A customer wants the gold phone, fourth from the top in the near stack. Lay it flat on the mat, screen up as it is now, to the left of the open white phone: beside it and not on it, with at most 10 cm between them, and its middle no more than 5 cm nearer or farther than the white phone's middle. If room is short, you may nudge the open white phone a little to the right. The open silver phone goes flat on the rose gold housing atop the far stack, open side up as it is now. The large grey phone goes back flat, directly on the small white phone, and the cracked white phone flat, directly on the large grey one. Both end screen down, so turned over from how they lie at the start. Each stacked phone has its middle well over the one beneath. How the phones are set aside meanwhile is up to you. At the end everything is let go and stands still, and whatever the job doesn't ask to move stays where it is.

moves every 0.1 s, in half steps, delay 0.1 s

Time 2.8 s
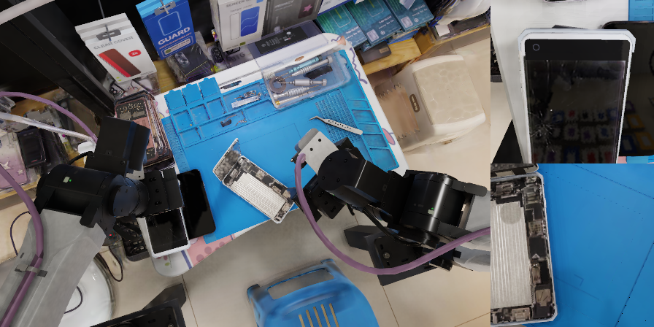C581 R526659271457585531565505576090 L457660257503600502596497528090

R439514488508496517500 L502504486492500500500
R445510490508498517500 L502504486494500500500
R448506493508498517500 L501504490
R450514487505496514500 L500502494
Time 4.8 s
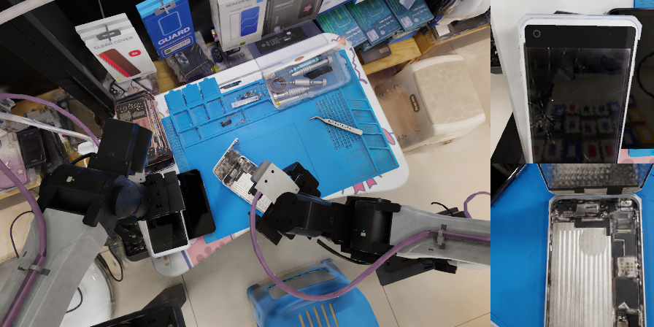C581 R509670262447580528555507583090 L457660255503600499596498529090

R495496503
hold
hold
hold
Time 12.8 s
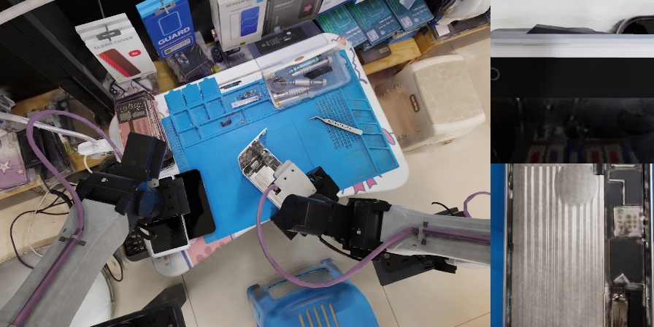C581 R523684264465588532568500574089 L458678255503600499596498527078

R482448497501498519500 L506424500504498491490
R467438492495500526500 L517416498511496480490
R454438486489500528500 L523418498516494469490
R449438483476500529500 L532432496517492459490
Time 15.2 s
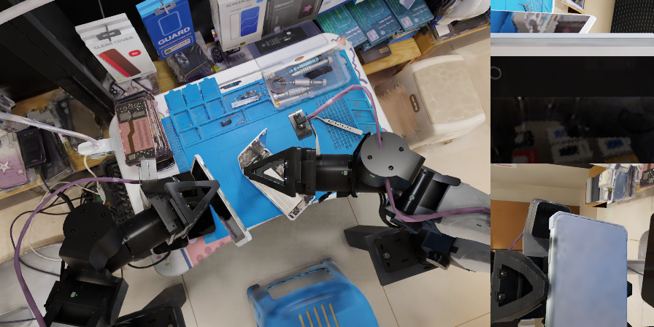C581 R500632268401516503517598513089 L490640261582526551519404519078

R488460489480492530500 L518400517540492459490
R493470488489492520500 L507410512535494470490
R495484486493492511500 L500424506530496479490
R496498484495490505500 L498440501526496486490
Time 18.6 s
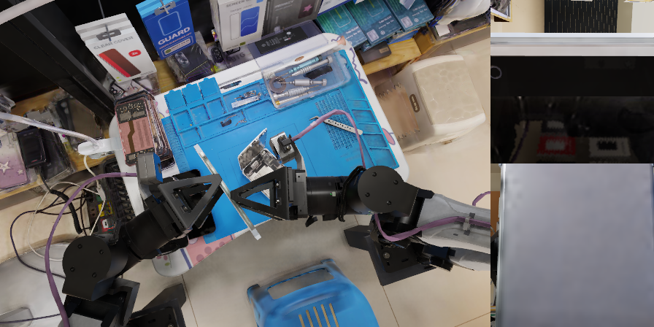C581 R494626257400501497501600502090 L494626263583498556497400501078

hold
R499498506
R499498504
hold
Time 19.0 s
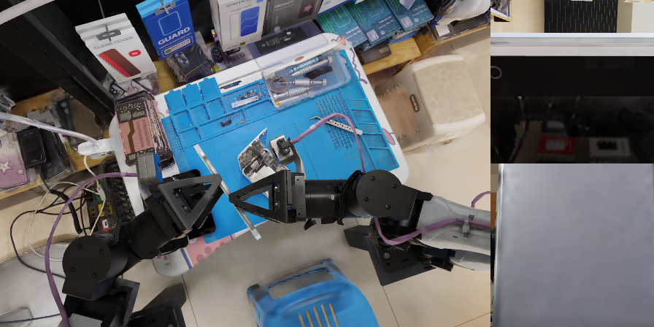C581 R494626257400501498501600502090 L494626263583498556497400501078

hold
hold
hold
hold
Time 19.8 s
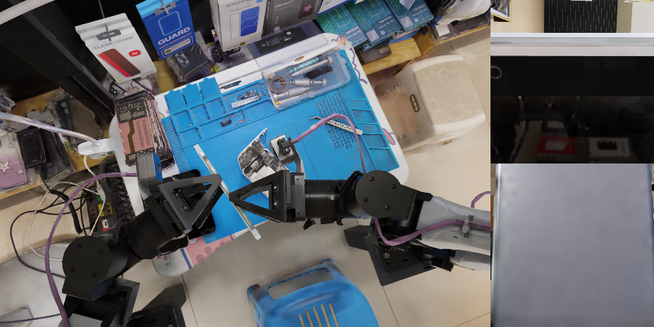C581 R494626257400502499502600502078 L494626263583498556497400501078

R498496500502500500487
R498496500
R498496500
R498496500
R500496500
R500496500
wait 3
L500500500500500500514
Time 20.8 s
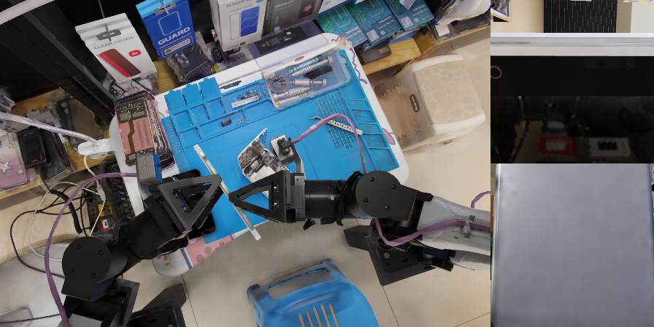C581 R494626257400502499502600502078 L494626263583498556497400501078

L500500500500500500513
L500502500500500500510
R500490500
R500490502
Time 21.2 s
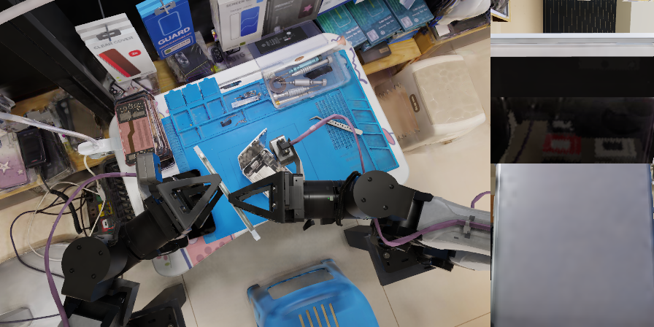C581 R494627257400504499504600502078 L494626263583498556497400501090

R500490502
R509490506 L491504496
R517490513 L482504489499500504500
R537492518507498496490 L470514480495502513500
R556498523513496489490 L457528474488504522500
R565512513522492477490 L460552479476508535500
R563524496529486466490 L469572486466512545500
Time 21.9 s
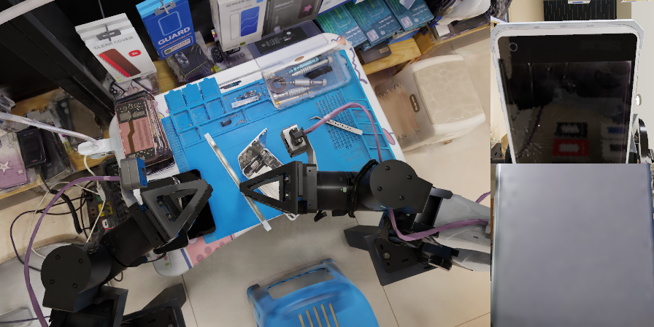C581 R499623261400504502504600507078 L488623261582500557502400497090

R558538484531482459490 L474582487460514550500
R558538484534482455490 L473592478457516553500
R559536486536482456490 L470600474455516554500
R561536487537482454490 L469600469453514554500
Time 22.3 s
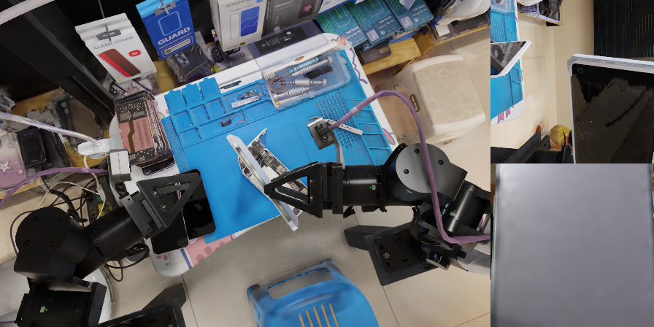C581 R507624262401517500517596521078 L484627263581520555522402504090

R563536487537482454490 L468596465455514554500
R565536488535482453490 L464592464457512555500
R567542490534482455490 L458588464459512555500
R566548494534482455490 L456584464459510555500
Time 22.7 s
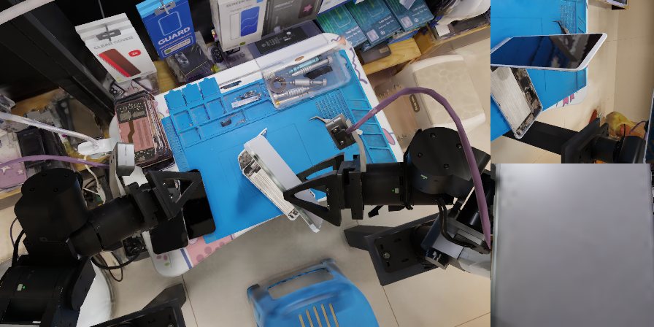C581 R516626262407537500534585541078 L480636263575548546546412515090

R564560502536482456490 L454580461461510556500
R563564510536482456490 L456576462461510556500
R562566516538484458490 L456574462460510558500
R561564518538484458490 L457570460458512557500
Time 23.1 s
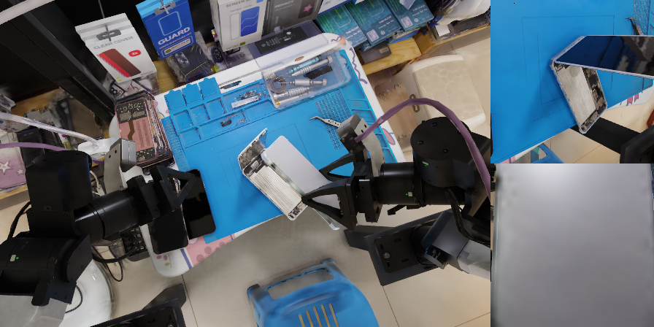C581 R525633263417555502546568557078 L473645262561570537567429524090

R559564519540484459490 L455568459458512557500
R559564521539484461490 L451564458458510557500
R553572526537486462490 L451562458461510556500
R550586531532488463490 L451556456461510554500
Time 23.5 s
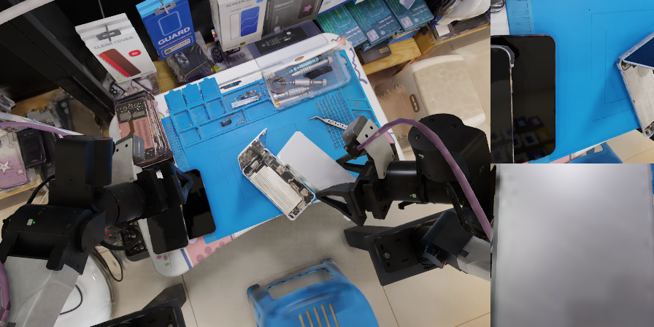C581 R533641267428569510553545572078 L468653262542587524583452528090

R542582523523492469490 L457546458466508545500
R534584527517492473490 L461538459469506540500
R524582533518492478490 L463536459470506538500
R521588540520492480490 L464534462470506538500
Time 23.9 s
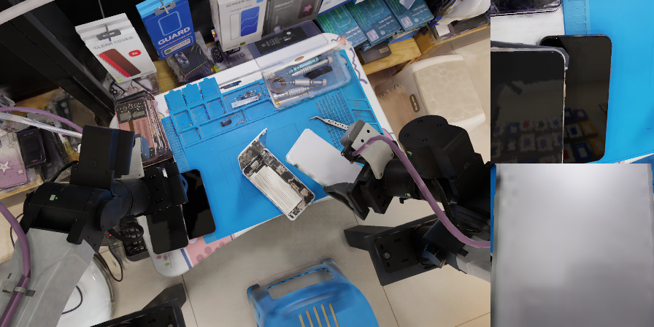C581 R540653271441578518555523580078 L463660261522597514593475528090

R513566530516494488490 L471528461472504530500
R511556530515494489490 L475522462475504525500
R507548531516496494490 L477516461476502521500
R509552529515496491490 L481514462477502519500
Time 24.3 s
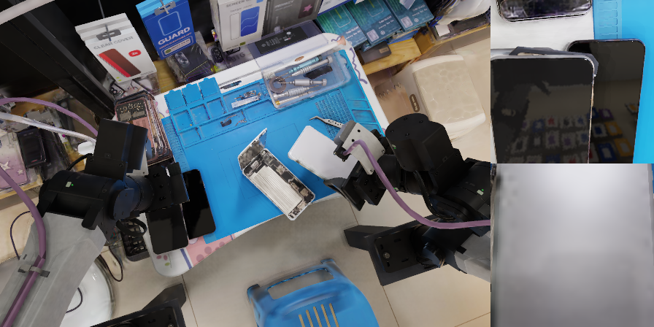C581 R543663276447582522554512584078 L460662261512599509595486528090

R511552521511498490490 L483514463477502517500
R510542519510498494490 L483514461478502515500
R508534517507498496490 L485512461478502513500
R507532512505498497490 L487512462479502511500
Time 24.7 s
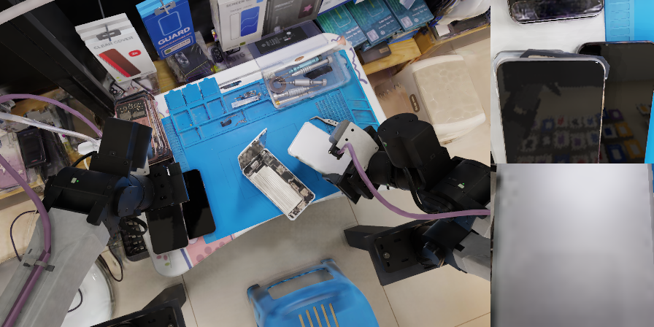C581 R544669280450583526552505585078 L459663261507599508596491527090

R508530508503500497490 L489510462479502509500
R509532504503500497490 L489510462479502509500
R509532504 L489510462479502509500
R509532504501500496490 L489510462479500509500
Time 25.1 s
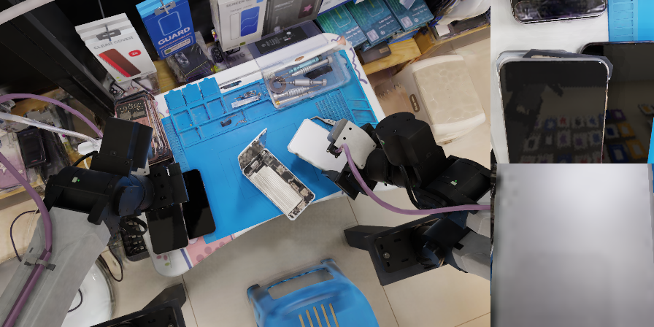C581 R544671282451582528551501586078 L459663261507599508596491527090

R510528502 L491508465482500508500
R509522498 L493504471486500505500
R507518496 L495502480491500504500
R508518492 L497500487494500500500
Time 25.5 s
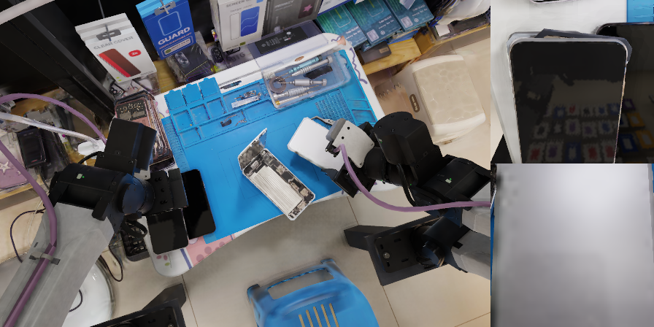C581 R544673283452582530551498586078 L458664257504600501596496527090

R510518492494502499490 L500500494
R511520490494502499490
R508516492494502499490
R504510493
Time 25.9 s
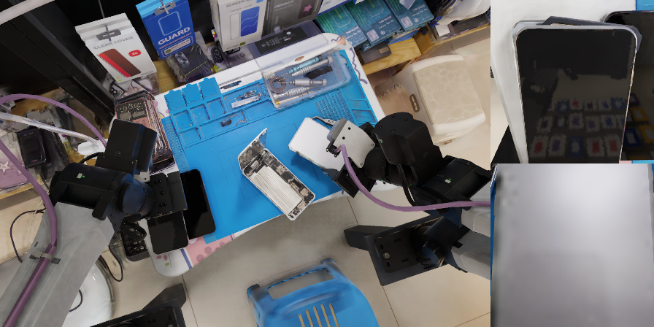C581 R545674283452583530551498586078 L457664256503600498596498527090

R499504496
hold
hold
hold
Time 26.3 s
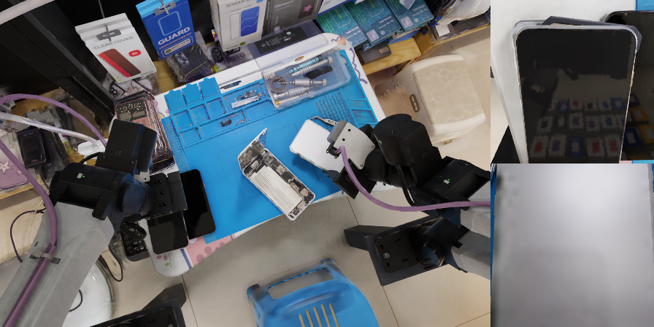C581 R546675282453583529551499586078 L457664256503600498596498527090

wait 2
R499504498 L500508502
R499510498 L501516502
R500526500 L502538500
R500534500 L503554497
R498528501 L502554492498502501500
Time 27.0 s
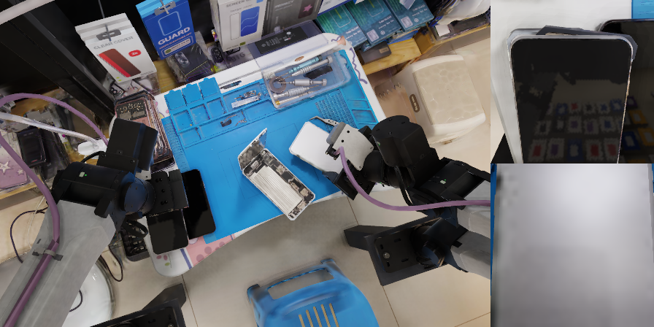C581 R546677282453584529551499586078 L458665257503600500596497527090

R494520507 L501548494
R491514512505500503490 L503540497
R491514510505500503490 L503538495
R494514507 L502536490
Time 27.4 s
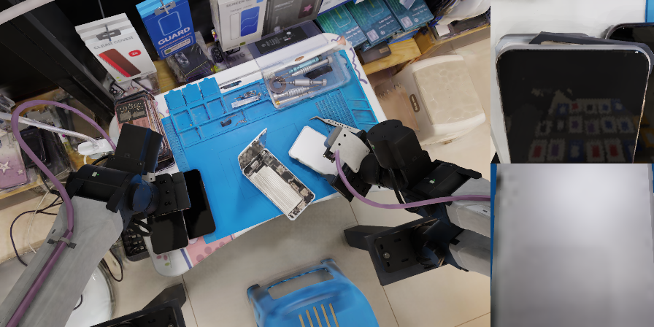C581 R546683281454584527551500586078 L457673256503600499596497527090

R496508507 L502528490
R496506507 L503526488
R496506507 L501526488
R497508505 L500530484
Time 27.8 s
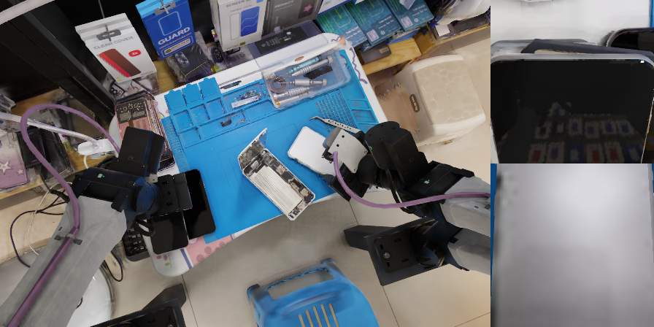C581 R546685282453584528551500586078 L458676257503600500596497527090

R497506503 L500524484
R497502503 L500520485
L502518486
L500518485
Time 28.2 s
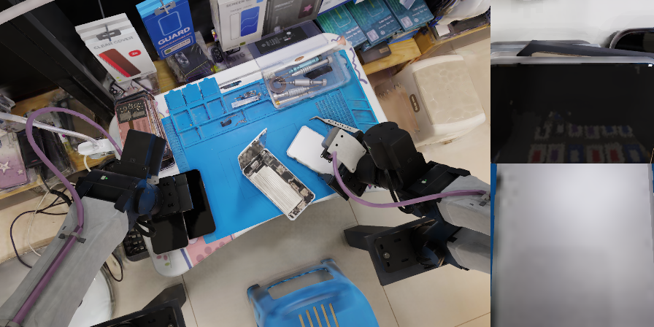C581 R546686282453583529551499586078 L458678256503600500596497527090

L500516484
L500512485
L500512485
L500512484
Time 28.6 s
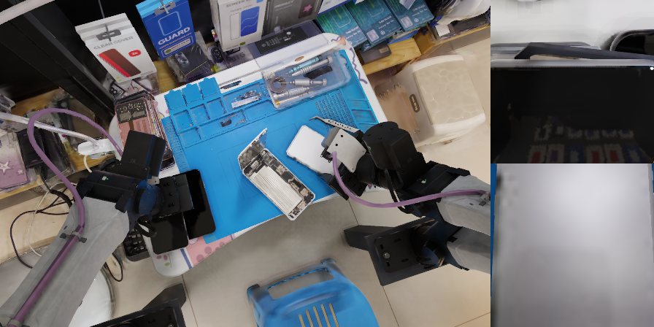C581 R545686282453583529551499586078 L458678256503600500596497526090

L500512484
L500510485
L500504494
hold
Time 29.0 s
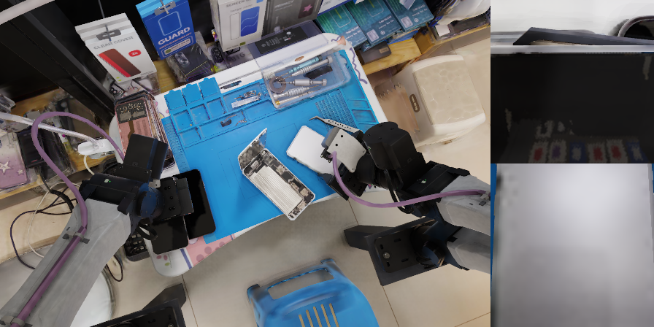C581 R546686282453583529551499586078 L458680254503600499597498526090

hold
hold
R500498500500500500514 L500500498500500500472
R500496498500500500513 L500500498500500500472
R500496498500500500511 L500500500500500500486
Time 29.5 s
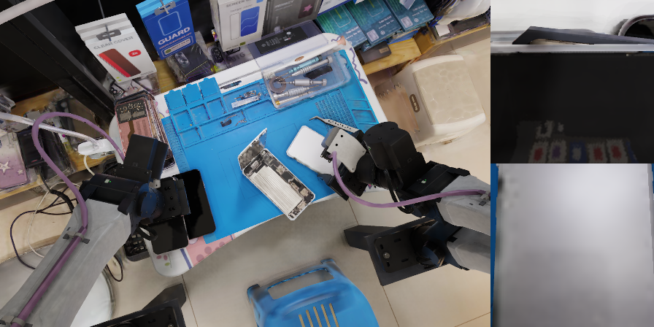C581 R545686282452583529551499586084 L458680254503600499597498526076

R503498497 L500500500500500500487
R500490500502500500500 L500488500500500500487
R498482501503500503500 L500474500500500500487
R489460510512500509500 L504446501503500497490
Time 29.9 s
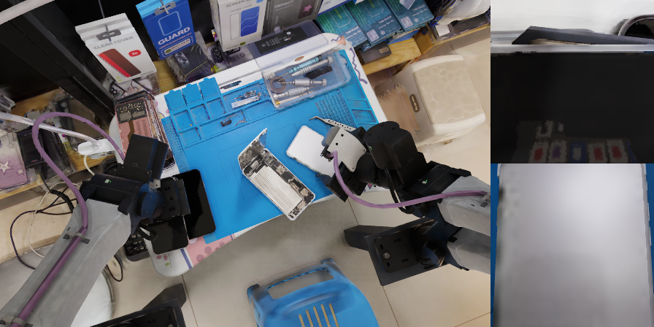C581 R545685283452582530552499586089 L458680254503600499597498526076

R484444514517500515500 L508418502504500491490
R466434504510502519500 L518406509514496479490
R451434491498502522500 L527406515519494468490
R442442477481504524500 L534422511521492460490
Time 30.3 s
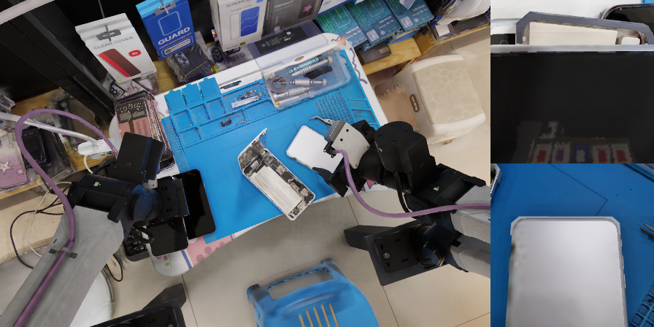C581 R540675286443573538552496585089 L459672254507600501596493526076

R441446474469508525500 L538432512520490454490
R449450472458508528500 L543434517523490450490
R456454470453508529500 L545436516524490446490
R460456469451506531500 L547438518527490445490
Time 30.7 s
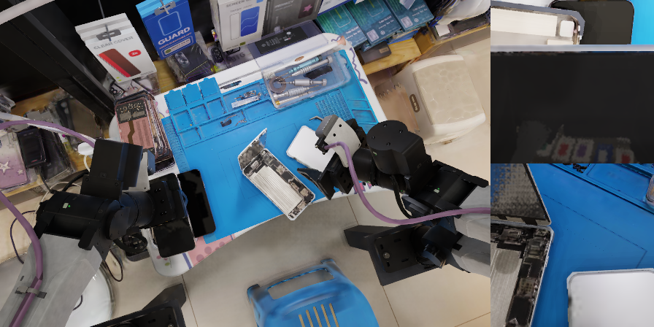C581 R532667283435568533553510584089 L464664254524597508593475528076

R461456467449504530500 L548434521529488443490
R459450469449504530500 L551430526529488443490
R457446468450502533500 L552426530531488442490
R459448469450502533500 L552424532532488440490
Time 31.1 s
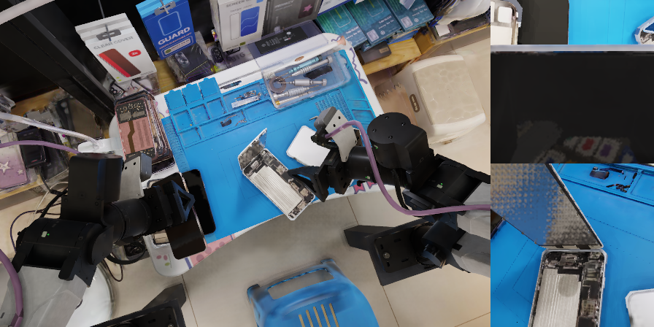C581 R525660280425562522552536578089 L470659254545588518582452530076

R458448471450502533500 L550422531534490441490
R455442476452502533500 L549416533536490439490
R450434479456502536500 L551410536538490440490
R448430476455502538500 L550406538538490440490
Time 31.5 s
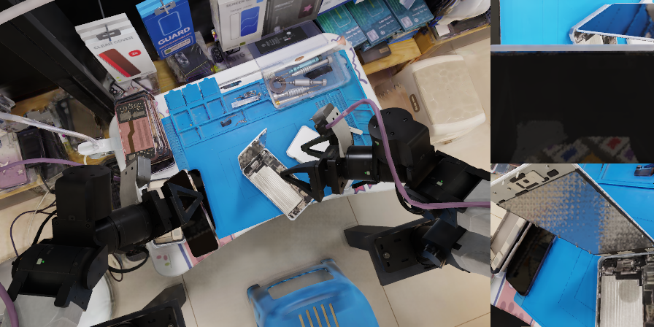C581 R520653276416553510547563562089 L477653255564570531564429529076

R448428476457502538500 L548400539539490438490
R450426479457502538500 L548396537541492438490
R450428479457504538500 L548392537543492439490
R452430479457504538500 L549384535547494440490
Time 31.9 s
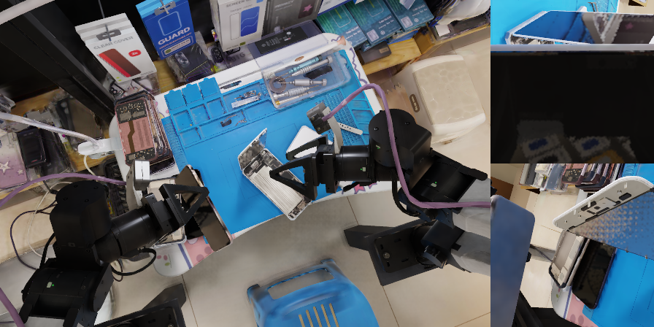C581 R513645273408538503536582545089 L483648258575550543542413527076

R454432480457504538500 L549376533548494440490
R457436481458504537500 L545372532550494441490
R460440479456504536500 L542366529552492441490
R467446483463504532500 L530376528547492452490
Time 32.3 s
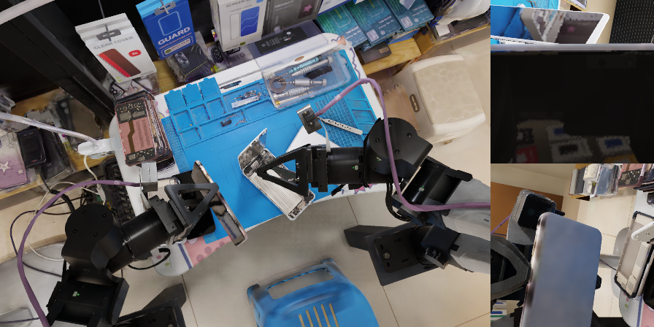C581 R505636270402522499521594525089 L490642260582526550518404521076

R475454492471506525500 L516388525542492465490
R482462499478506521500 L505398522539494475490
R485472500483506516500 L502412517536494480490
R485480500486506513500 L503428511531496485490
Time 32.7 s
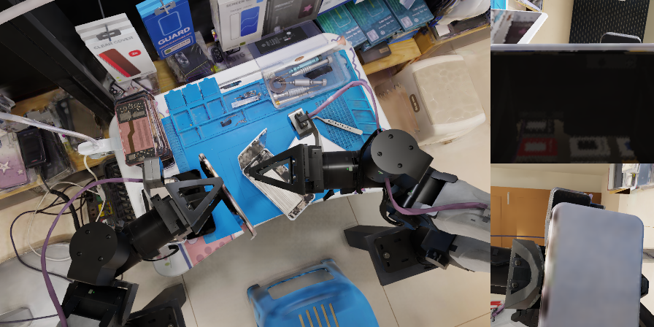C581 R502630267401510496510599511089 L493635262583511554504401514076

R492486500491506510500 L502438507526498488490
R492488500492506508500 L502440509525498490490
R491490502490506508500 L500444508525498492490
R491494502492506506500 L500448508525498492490
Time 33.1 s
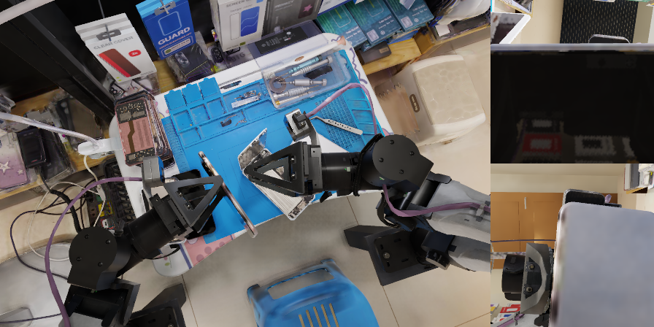C581 R500627266400504497503600504089 L493633262583507556501401511076

R493498502495504505500 L499448506524500494490
R497500503 L499448504524500494490
L499450504522500493490
R500504502 L499456504520500495490
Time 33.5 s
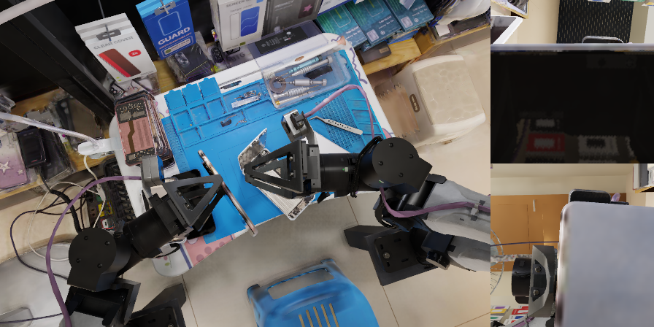C581 R499625266400501498501600501089 L494632263583505556500400509076

R500506502 L500464502516500496490
R500506502 L500472502511500497490
R500504502 L500480502507500498490
L500486502
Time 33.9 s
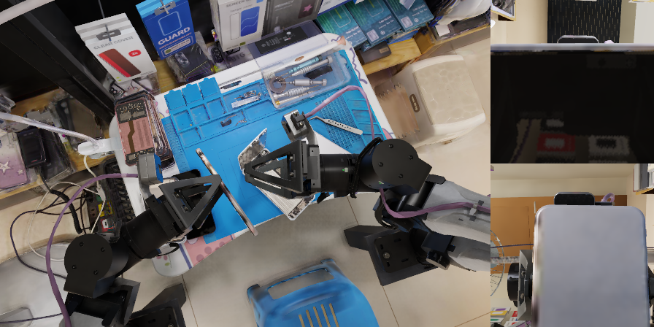C581 R499626267400501499501600501089 L494628263583499556498400502076

L500492502
L501494502
L501496502
hold
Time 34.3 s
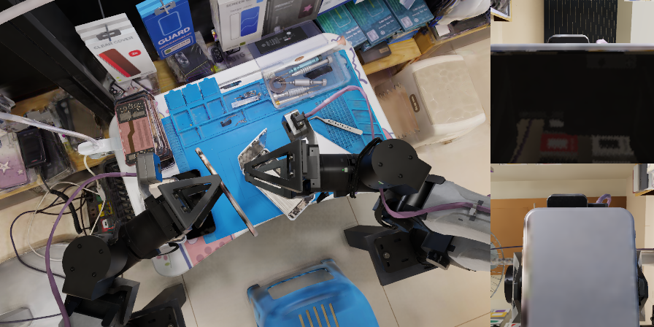C581 R499626267400501499501600501090 L494627263583498556497400501076

hold
L500504500
L500504500
L500504500
L500504500
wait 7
R497500495
R494500490
R488500476
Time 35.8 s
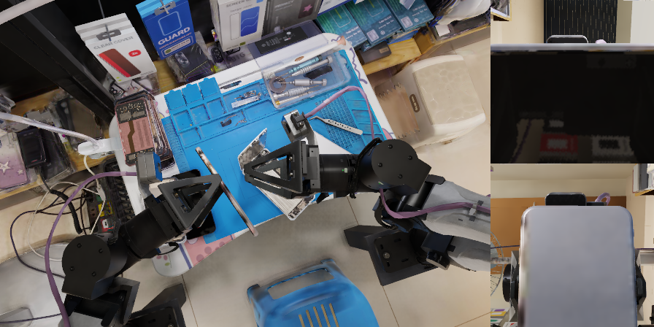C581 R499626267400501499501600501090 L494626263583498556497400501076

R483500471
R485500478
R489500485500506500500
R492500492500508500500
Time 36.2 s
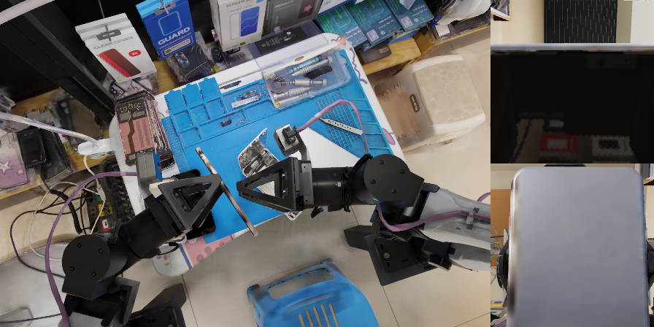C581 R496626260400501496501600502090 L494626263583498556497400501076

R492500490500506500500
R494500492500506500500
R493500494500506500500
R494500492
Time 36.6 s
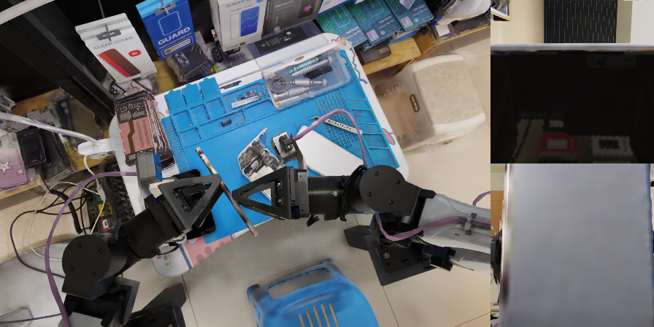C581 R495626258400501497501600502090 L494626263583498556497400501076

R494500490
R497500495
hold
R500500506
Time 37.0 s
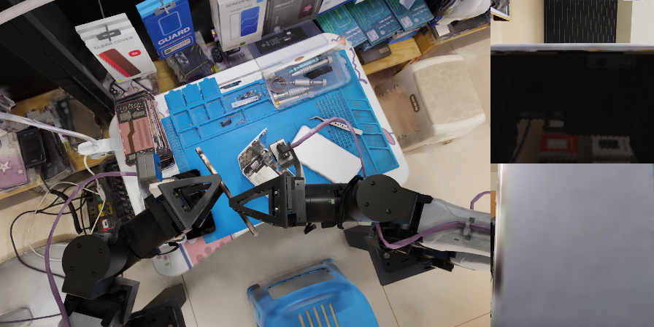C581 R494626255400501498501600502090 L494626263583498556497400501076

R500500506
R501500504
hold
hold
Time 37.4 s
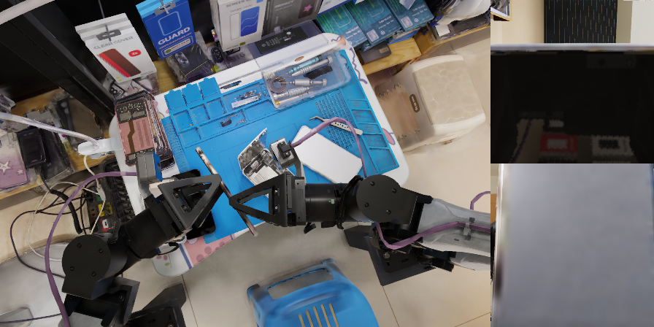C581 R494626256400501499501600502090 L494626263583498556497400501076

hold
hold
R500498500500500500472
R500498500500500500472
